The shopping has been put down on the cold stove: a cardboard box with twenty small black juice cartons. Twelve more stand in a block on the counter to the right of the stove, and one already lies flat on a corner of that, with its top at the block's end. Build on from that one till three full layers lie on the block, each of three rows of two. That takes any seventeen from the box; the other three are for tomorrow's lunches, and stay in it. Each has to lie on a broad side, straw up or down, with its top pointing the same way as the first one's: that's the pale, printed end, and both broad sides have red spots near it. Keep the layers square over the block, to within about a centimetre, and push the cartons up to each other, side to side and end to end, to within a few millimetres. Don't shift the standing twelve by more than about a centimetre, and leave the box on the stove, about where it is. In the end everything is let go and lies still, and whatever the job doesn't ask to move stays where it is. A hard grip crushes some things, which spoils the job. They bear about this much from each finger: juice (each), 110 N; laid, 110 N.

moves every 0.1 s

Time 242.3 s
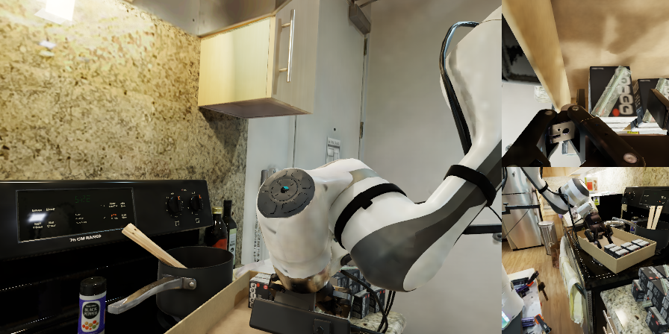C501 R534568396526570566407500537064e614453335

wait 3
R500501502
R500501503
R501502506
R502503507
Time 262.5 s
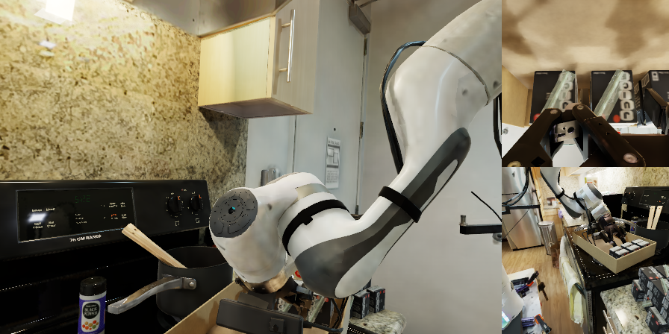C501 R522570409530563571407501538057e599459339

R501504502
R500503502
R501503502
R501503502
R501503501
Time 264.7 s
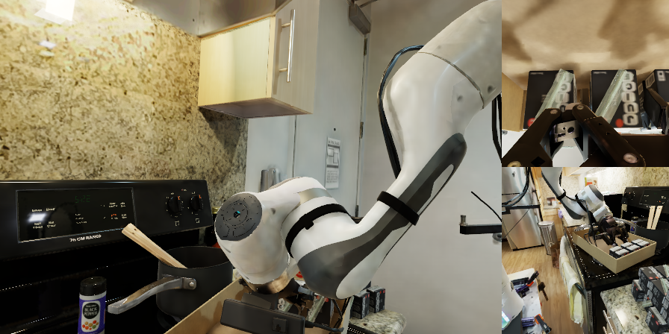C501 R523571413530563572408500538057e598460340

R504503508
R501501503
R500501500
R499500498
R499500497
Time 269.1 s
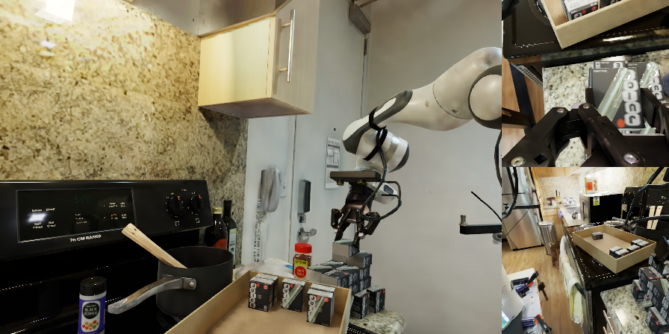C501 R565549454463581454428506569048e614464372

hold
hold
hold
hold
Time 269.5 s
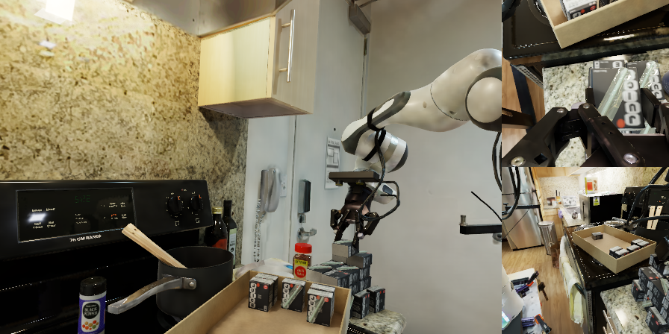C501 R565550455463581454429508570048e613465372

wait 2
R501507500
R501515501
R503522502
R504528504
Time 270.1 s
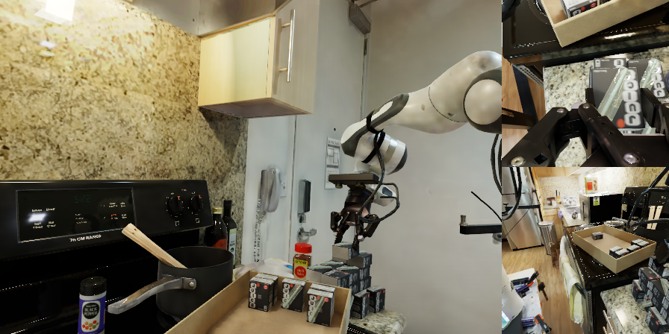C501 R565552455464581453429509570048e612466373

R506527506
R507524508
R509517509
R509512510502499502490
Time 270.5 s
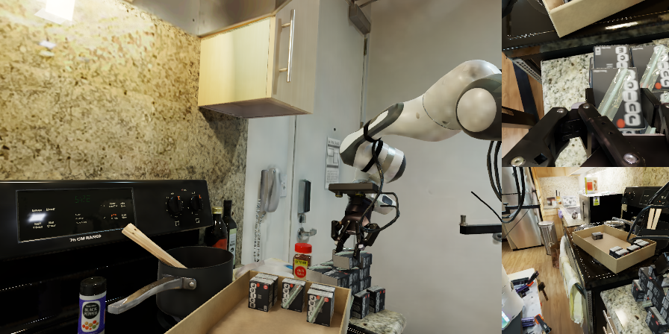C501 R566558456464580453430510570048e611468375

R508507509502499502490
R506505509503499502490
R504503508502499502490
R503503506502499502490
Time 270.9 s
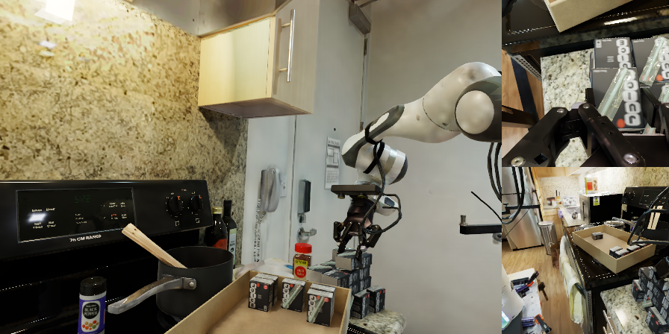C501 R568559457464580453430510571048e611468376

R502503506502499502490
R502503505
R501503504502498501490
R501503504502498501490
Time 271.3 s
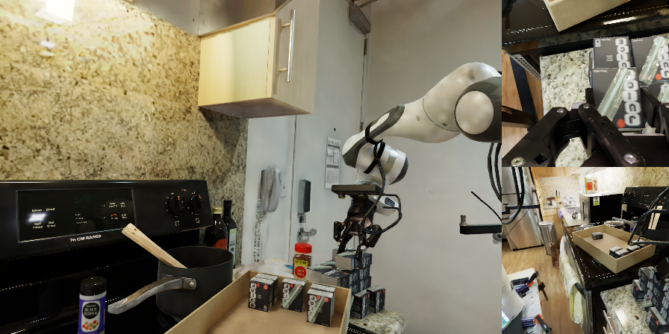C501 R568559457463580453430509571048e611468376

R501503504
R501503503
R500502502
hold
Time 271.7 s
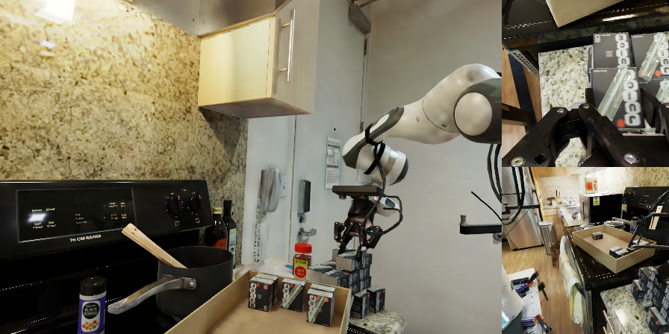C501 R569559458463581454429508570048e611469377

hold
hold
hold
hold
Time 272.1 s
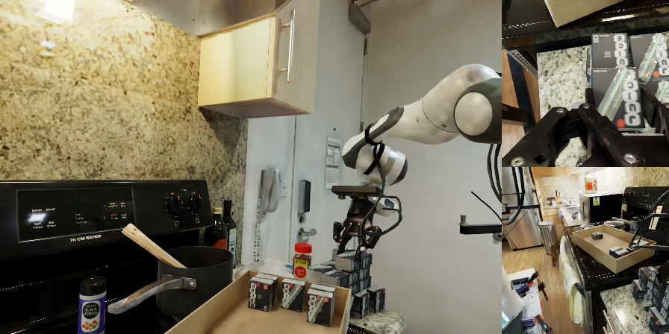C501 R568559459463581454429507570048e611469377

hold
R501500499500500500516
R501500499500500500516
R501500499500500500515
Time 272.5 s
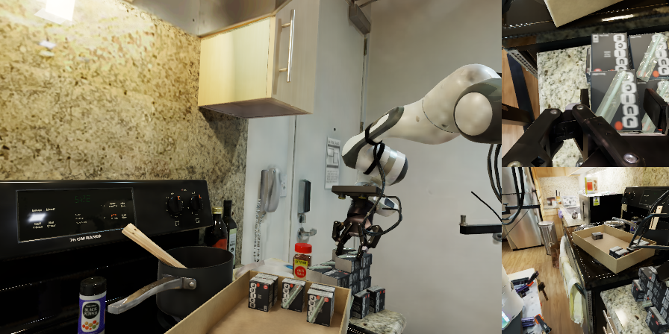C501 R568559459463581454429507570061e611469377

R501500499500500500507
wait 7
R500491499
R500481499501500501500
R500474499
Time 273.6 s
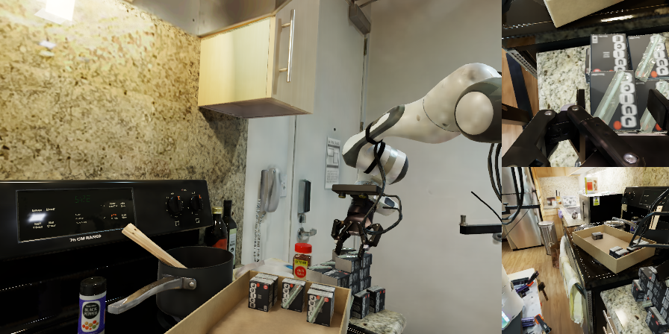C501 R568558459463581455429506570064e612468376

R500469499
R499467492502500497500
R499467486503499493500
R490467472509497486500
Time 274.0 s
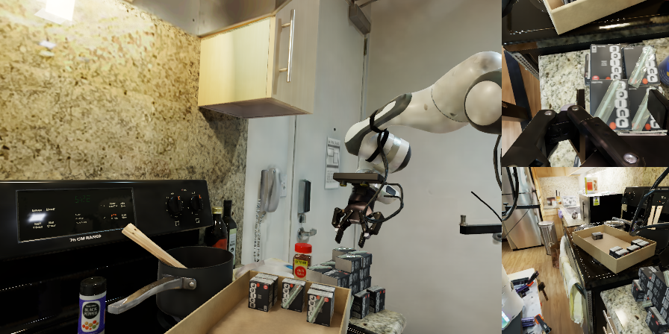C501 R568549458465583457428505569064e614465372

R480467460514495480500
R466474443522492475500
R457480429528490472500
R454492419532488473500
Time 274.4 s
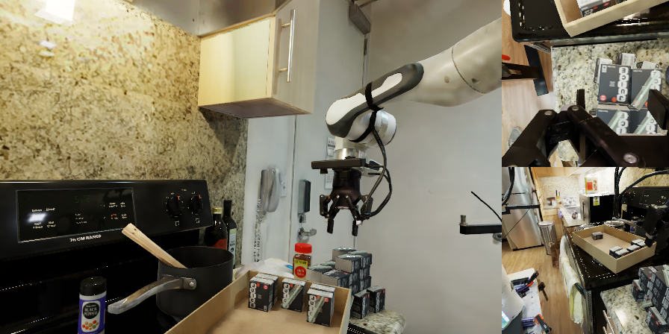C501 R560542448488595472424510564064e616457358

R455502413533487474500
R460513415533486477500
R465521419534486479500
R469530426536485481500
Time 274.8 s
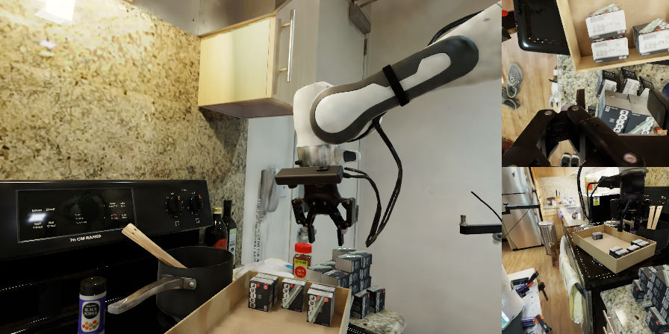C501 R543543419519597512416510554064e624451341

R471536431538485483500
R478543445540485485500
R484548458540485488500
R493541480531488492500
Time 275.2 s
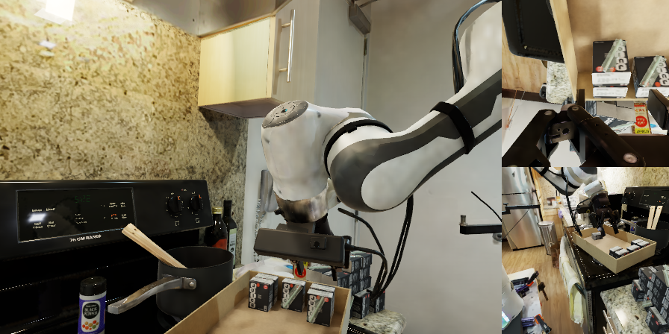C501 R536554400528579554409504542064e623451335

R499533497521492496500
R501520507511497498500
R500509510505499500500
R498504508
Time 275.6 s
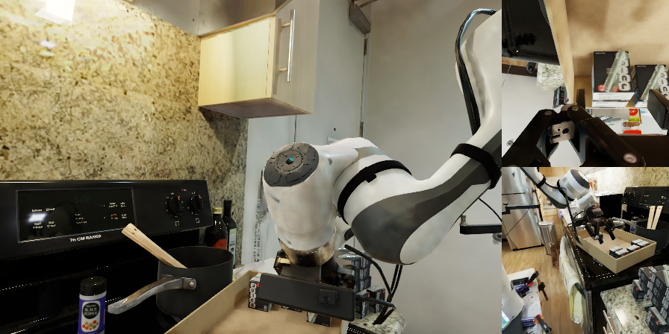C501 R537560399527570566407501537064e620451334

R498502506
R498503505
R499503505
R499503505
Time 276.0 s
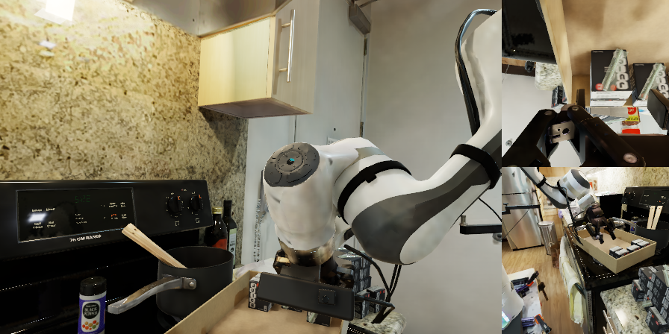C501 R536560400527570566407500537064e620451334

R499503504
R499503502
R499502500
hold
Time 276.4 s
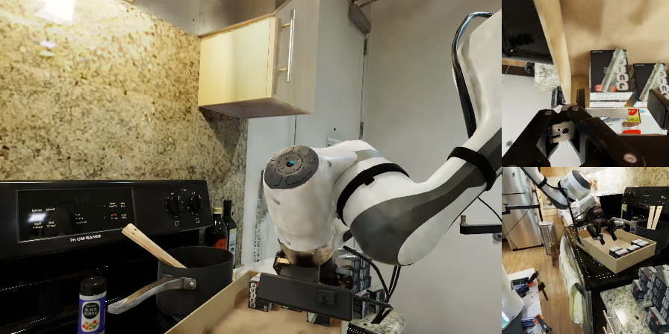C501 R536560401527570566407500537064e619452335

hold
R499499499
hold
hold
hold
